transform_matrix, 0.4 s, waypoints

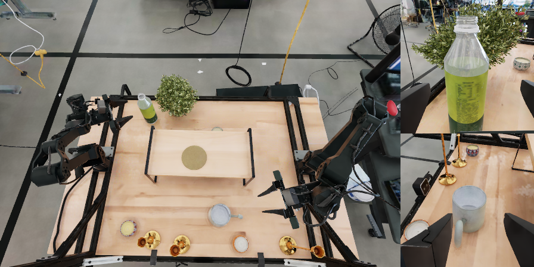R -175 -201 198, -18 88 -43, 98 22 3, 45. L 209 333 160, 40 -91 -13, -91 -41 3, 80. Camera -253 8 928, 42 1 -91, 1 -100 0
right matrix: -0.118 0.976 -0.183 -0.175 0.417 0.216 0.883 -0.201 0.901 0.028 -0.432 0.198; gripper: 0.045
left matrix: 0.083 -0.913 0.400 0.209 -0.106 -0.407 -0.907 0.333 0.991 0.033 -0.131 0.160; gripper: 0.080

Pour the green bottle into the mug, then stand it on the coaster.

right matrix: -0.119 0.976 -0.183 -0.176 0.417 0.216 0.883 -0.201 0.901 0.029 -0.432 0.198; gripper: 0.046
left matrix: 0.089 -0.910 0.406 0.214 -0.125 -0.414 -0.902 0.335 0.988 0.030 -0.150 0.152
